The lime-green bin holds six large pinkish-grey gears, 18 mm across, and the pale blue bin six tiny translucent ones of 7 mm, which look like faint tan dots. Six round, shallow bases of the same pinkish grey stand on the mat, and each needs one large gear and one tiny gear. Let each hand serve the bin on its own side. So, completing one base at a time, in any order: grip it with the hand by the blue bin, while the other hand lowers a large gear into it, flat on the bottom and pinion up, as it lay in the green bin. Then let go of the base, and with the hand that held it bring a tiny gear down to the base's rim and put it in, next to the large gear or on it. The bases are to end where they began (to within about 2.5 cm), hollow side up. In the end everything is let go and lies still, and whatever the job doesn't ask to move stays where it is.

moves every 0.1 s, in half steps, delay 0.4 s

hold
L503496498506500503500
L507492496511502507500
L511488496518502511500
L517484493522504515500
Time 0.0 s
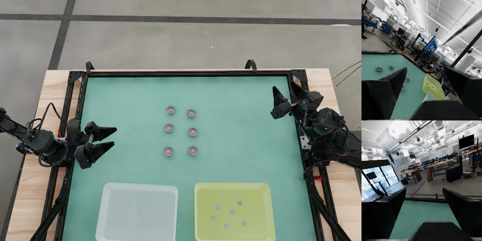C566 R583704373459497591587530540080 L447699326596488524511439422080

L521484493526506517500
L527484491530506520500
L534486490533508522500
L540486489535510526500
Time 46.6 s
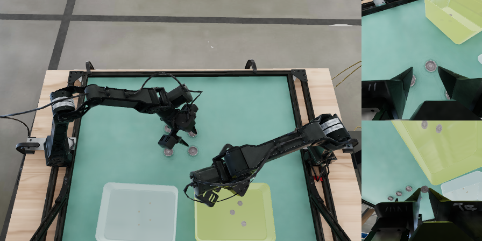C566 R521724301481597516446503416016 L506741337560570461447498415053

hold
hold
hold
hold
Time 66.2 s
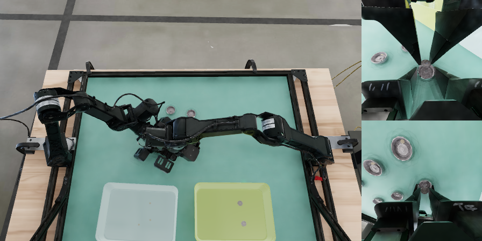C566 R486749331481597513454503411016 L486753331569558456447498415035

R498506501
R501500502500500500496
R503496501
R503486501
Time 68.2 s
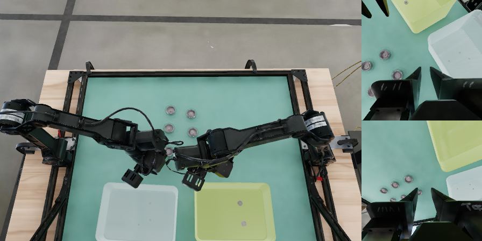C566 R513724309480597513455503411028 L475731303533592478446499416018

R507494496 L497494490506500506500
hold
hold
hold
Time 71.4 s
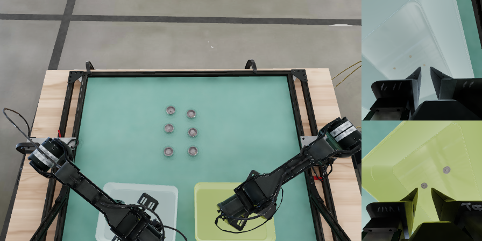C566 R548748284502600503446504416028 L461748266497600502447500415018

R497510499 L498510501500500500494
R497520499 L498520504500500500494
R498526501 L499524503
R501528502 L500526500
R501522502 L500520500
R501516502 L498514501
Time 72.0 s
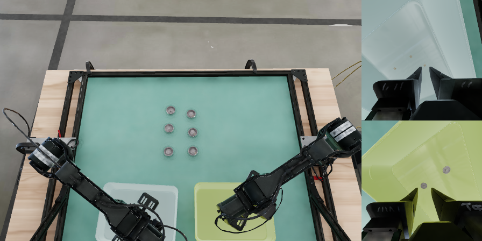C566 R548749284502600503446503416028 L460750266498600502447500415013

R500510500 L500512500
R500512500 L500512500
R501508502499500498483 L498508501500500500487
R501508502501500497483 L498508501500500500487
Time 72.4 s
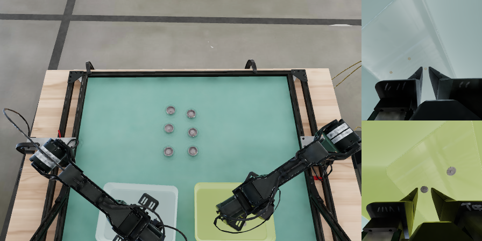C566 R548754284502600503446503416028 L460754267498600502447500415013

R502504503502500499489 L499506503501500502495
R505500504502500499495 L500502504503498501495
R505488504503500498495 L502488508502498499495
R503476505503500498495 L505478513498500497495
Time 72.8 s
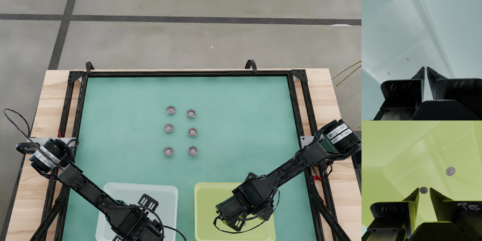C566 R547754283501600500446501416016 L460754266498600500447499415005

R499460503503500501505 L512462533497500495495
R501454502501498502500 L515452551495500491495
R497444506502498503500 L526444575495500491495
R493438511502496503500 L530440589495500491495
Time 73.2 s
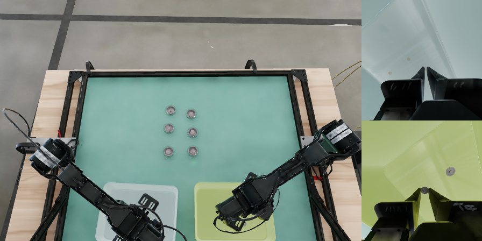C566 R548752284503600503446504416016 L460752267499600501447500415005

R473436534 L533436594494500490495
R456436552502498503500 L532436592494500490495
R446440567503498505500 L531438591493500492495
R442442567503496505500 L529440587493500492495
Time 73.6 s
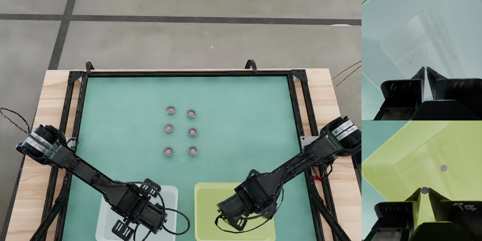C566 R547741284500600504447503415016 L466741281505600497447500415005

R450452558502496503500 L524450571495500491495
R462460547502496503500 L521460557494500490495
R482480524 L511480528496500493495
R493494508 L503492510
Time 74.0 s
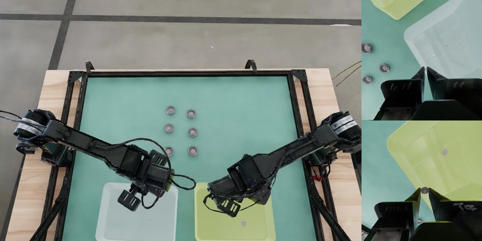C566 R537729296497600504449502414016 L472729299511599493447499415005

hold
hold
hold
hold
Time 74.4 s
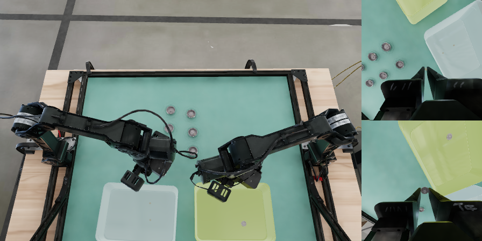C566 R532724302496600505451502413016 L474724306515598490447500415005

L510512513
L529544550
L545580596
L543602625
L529598621
L514568586
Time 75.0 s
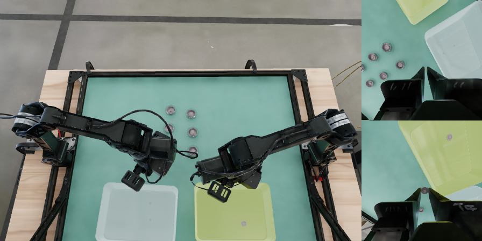C566 R532724302496600505451502413016 L476727310516598490448499415005

L505530536
L499506507
hold
hold
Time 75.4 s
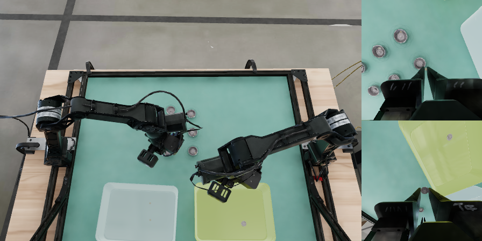C566 R532724302496600505451502413016 L483745332515598489447499415005

hold
hold
L504508495
L511516491
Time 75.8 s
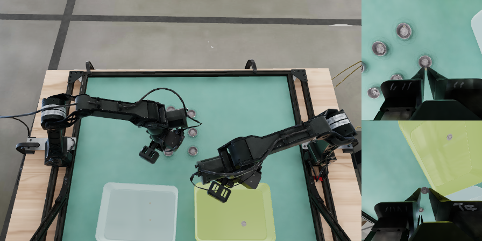C566 R532724302496600505451502413016 L483746333515598489447499415005

L514520492
L514520492
L509522495
L505522497
L502514499501500502514
L503506501501500502505
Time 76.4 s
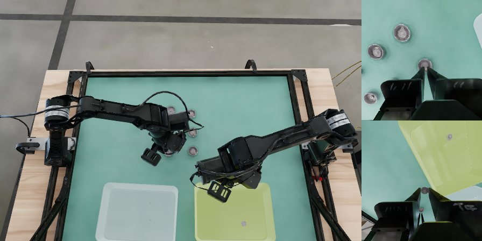C566 R532724302496600505451502413016 L485749331515598489447498415005

L501500502
L501496502
L501486502
L501476502
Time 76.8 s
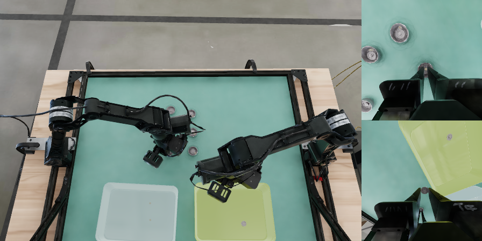C566 R532724302496600505451502413016 L485752331515598489447498415013

L499470519493500488540
L496472534485500478540
L496472546481500470531
L495468544481500467512
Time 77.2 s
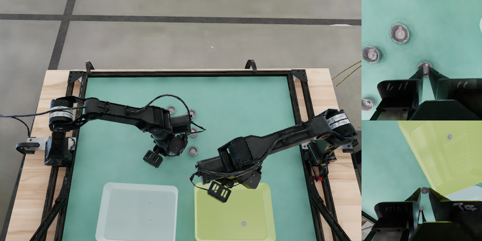C566 R532724302496600505451502413016 L485750331514598489447498415010

L494470542479500466500
L496470541480500468500
L496470541479502466500
L497470543480500465500
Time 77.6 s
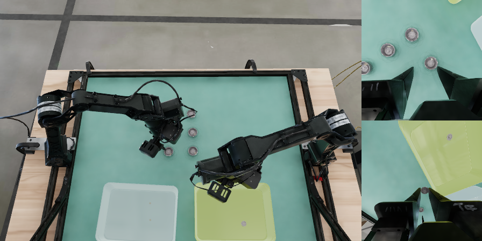C566 R532724302496600505451502413016 L485744339532592478448498415053

L497470543479500466500
L493470545480500468500
L492468543482500469500
L494470542484500472500
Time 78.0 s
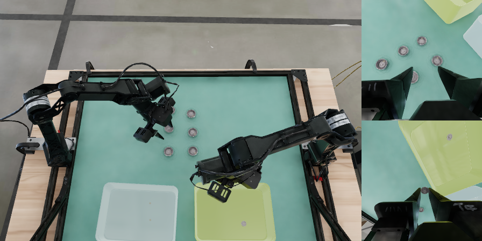C566 R532724302496600505451502413016 L484738347552578465447497415053

L498484524489500485500
L499494507
hold
hold
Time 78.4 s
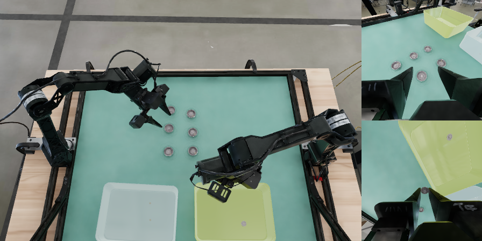C566 R532724302496600505451502413016 L483732356568559456448497415053

hold
hold
L504514502
L512546500
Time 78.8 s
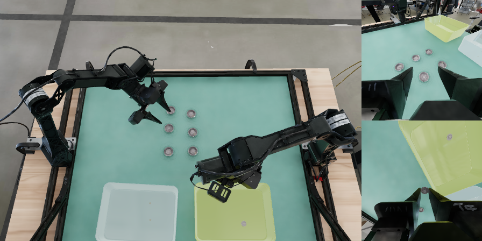C566 R532724302496600505451502413016 L483731356569557455447497415053

L517584497
L516600491
L507594489
L504564491
L502528495
L501506497
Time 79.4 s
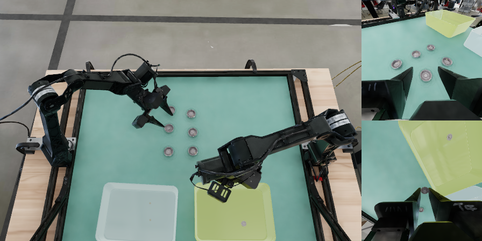C566 R532724302496600505451502413016 L485745356569557455447497415053

hold
hold
hold
hold
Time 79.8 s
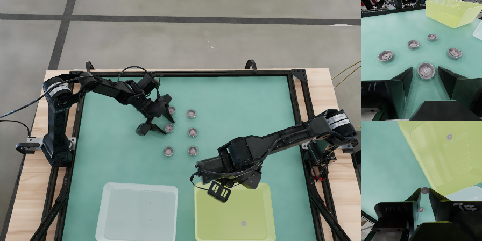C566 R532724302496600505451502413016 L486753354569557455447497415053

hold
R488502507
R450510526500496504500
R408520557500492509500
R374530590502490515500
R359538621505488518500
R363548648507486517500
R381552664509486516500
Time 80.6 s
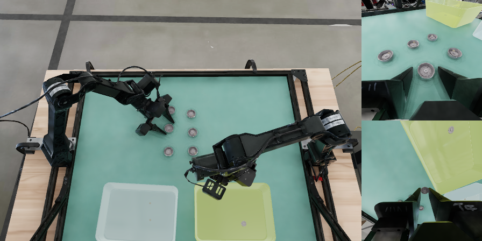C566 R523726307494600505453501412016 L486753354569557455447497415053

R407550661511490515500
R435540633511492512500
R463526585508494507500
R485510534
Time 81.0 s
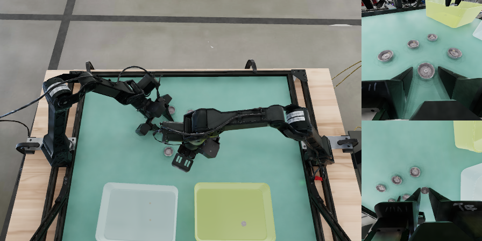C566 R497737336482598507460499408016 L486753354569557455447497415053

R498502504
hold
hold
hold
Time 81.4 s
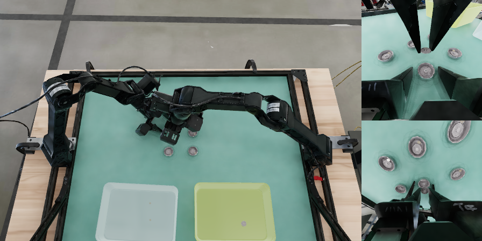C566 R488743354477597511464502407016 L486753354569557455447497415053

hold
R498502501 L500500500502500499471
R498504501 L499500498500500500471
R495512503498506501500 L501500502500500500482
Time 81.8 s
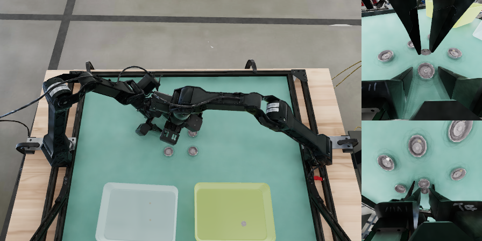C566 R488743354477597511465502406016 L486753354569557455447497415053

R490522503499512498500 L501500502500500500490
R489524504500516500500 L499500498500500500490
R490524503500516500500 L499502498500500500490
R493526504500508500500
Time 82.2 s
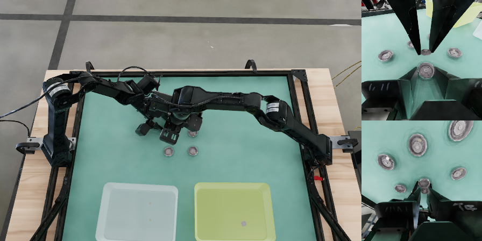C566 R488744354477597511464502407016 L486753355569557456447497415035

R492526502
R495524503
R497522502
R500516500500500500514
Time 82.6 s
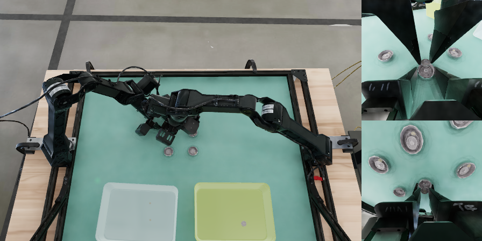C566 R486749355478597513454502411016 L486753354569557456447497415035

R500508500
R501498502500500500496
R502496499
R504486500
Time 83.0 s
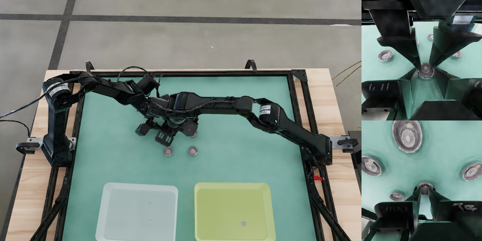C566 R485753355477596513455502411019 L486753355569557456448497415035

R503478498
R506476494500500500512 L498500501500500500514
R508480486500500500512 L500496500500502500513
R517478477499500498508 L500484500500500500510
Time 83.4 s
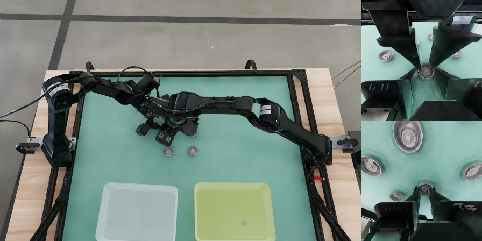C566 R486752355478597513455502411016 L486753355569557456448497415035

R520472470 L500472500
R533460456 L499460498504500507500
R544452443 L497454495510500517500
R554444428 L493444472514500520471
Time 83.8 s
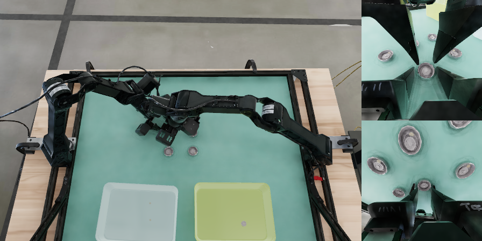C566 R487747353478597513455502411027 L485752354569557455447497415047

R558440424 L488438447514500520471
R560436420 L485436421514500520481
R559436418 L480436408514500520500
R560436420 L477438403514500520500
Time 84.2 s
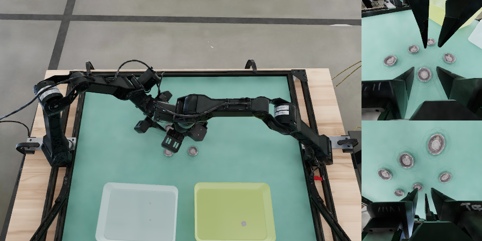C566 R495737342478597513455502410027 L485743353563566459447497415037

R560438420 L478438404514500520500
R561438422 L479436406514500520500
R560436423 L478436404514500520500
R556438425 L478438409512498521500
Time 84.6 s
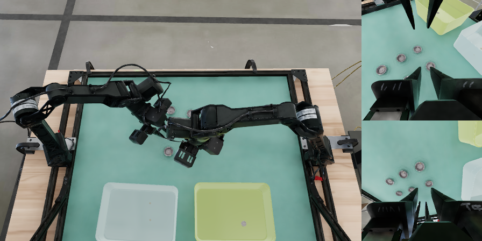C566 R506723326478597513455502410027 L482731335553578465447498415018

R554442426 L480442412512500521500
R546452439 L485452428513500518500
R537460452 L485462442514500520500
R518478476 L492480470509498511500
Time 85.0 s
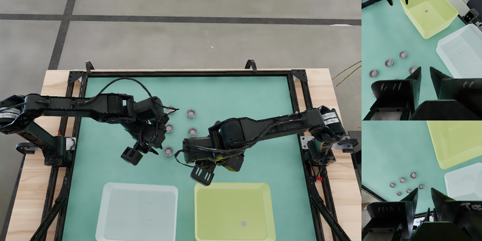C566 R517710310477596514456503410027 L478718316540587473447498415018

R505494493 L497492490
hold
hold
hold
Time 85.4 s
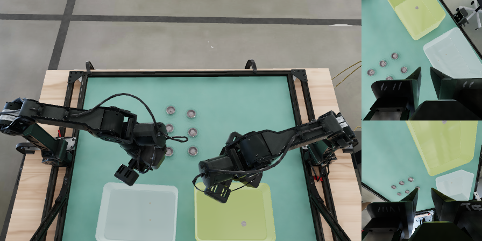C566 R525702300477596514455503410028 L475710304529594480447499415018

hold
R502512487499502498500
R508546457494502494500
R520592417489504488500
R539630391485508481500
R565648383484510477500
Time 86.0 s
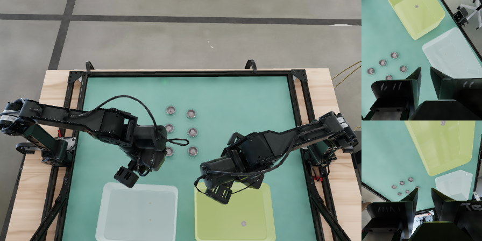C566 R524703299477596515455503411028 L475710304530593481448499415018

R587650393486510476500
R597636415491510475500
R588608441495508480500
R559566467498506488500
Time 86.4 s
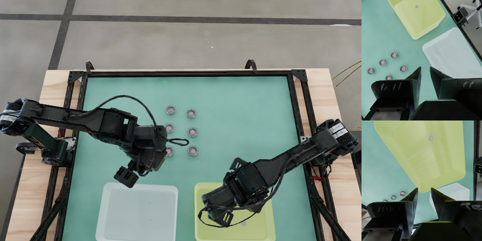C566 R532726280488599507451501413028 L475710304530593481448499415018

R525528488499502494500
R505506497
hold
hold
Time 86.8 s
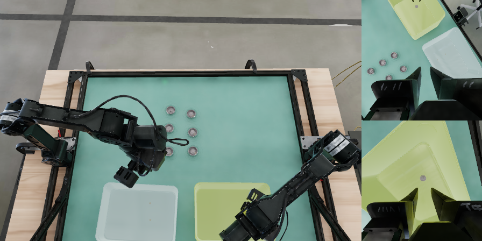C566 R549747267502600504446504416028 L475710304530593481448499415018

hold
hold
hold
hold
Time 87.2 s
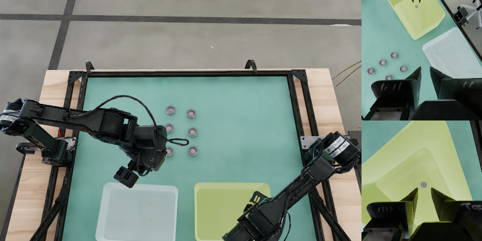C566 R549748267502600503446504416028 L475710304530593481448499415018

hold
L501516490501500506500
L505560465505500518500
L502612435513500532500
L490648418520500539500
L476656417526500538500
L466638432527500531500
L471590457518502520500
L487538485507502508500
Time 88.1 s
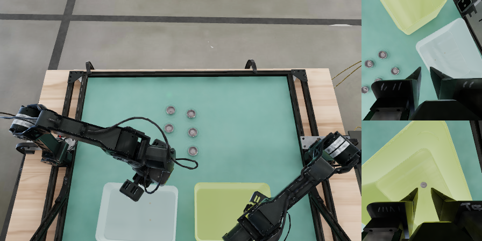C566 R549748267502600503446504416028 L475729293512599488447497415018

L499508498
hold
hold
hold
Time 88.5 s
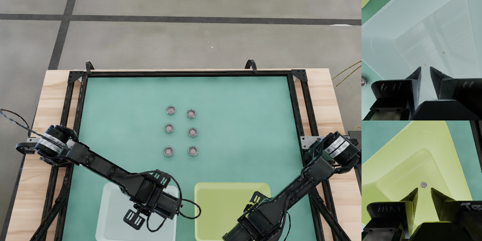C566 R549748267502600503446504416028 L469748284497600501447499415018

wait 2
R500510500 L498510501502498499494
R501522502 L496520500502500499494
R503526501 L496526500
R503526501 L497526499
R502518499 L500520500
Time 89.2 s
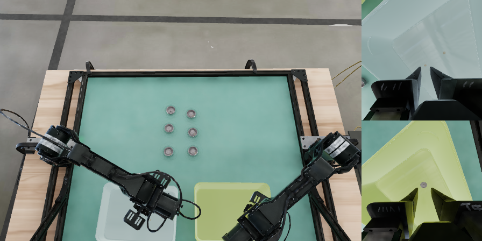C566 R550748267502600504446504416028 L470748284497600501447500415016

R500514500 L500514500
R499510498 L500510500
R500512500 L500510500
R503508501500500500484 L498510501499500503487
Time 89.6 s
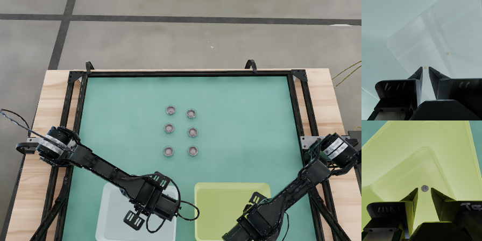C566 R550753267502600504446504416028 L469753284498600502447500415013

R503508501500500500484 L498508501499500503487
R503504501502500499490 L498506501501498502495
R505500504502500499495 L499502503503498501495
R501488506503500501495 L501488502502500499495
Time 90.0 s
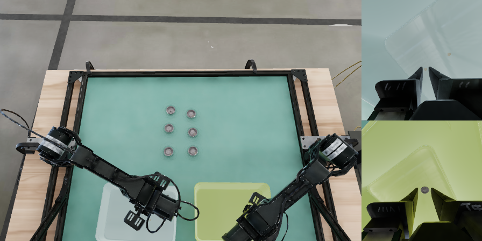C566 R550754267501600502446503416022 L469754284498600500447499415005

R498478513504500502495 L501476502
R484462529505500504505 L499462503499500498495
R472452548504500507500 L500452500494500494495
R460442568505500509500 L503444505493500492495
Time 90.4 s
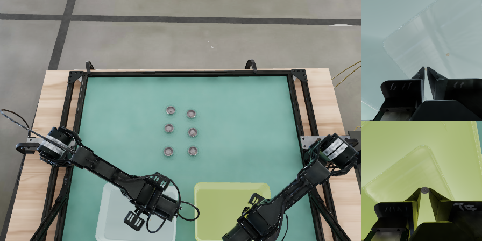C566 R550754267501600503446503416017 L469754284498600501447500415005

R452436582505500509500 L504438511495500491495
R450434586505500509500 L509436541495500491495
R451434588505500509500 L512436567495500491495
R451436588505500509500 L517436587495500491495
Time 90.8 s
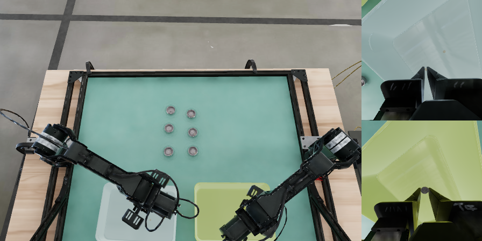C566 R545745276497600506446503416017 L470745284502600499447500415005

R450434586505500509500 L518434593495500491495
R453438584507500508500 L517438591493500492495
R455440578507500508500 L518440589492500491495
R462450567505500509500 L514450573492500491495
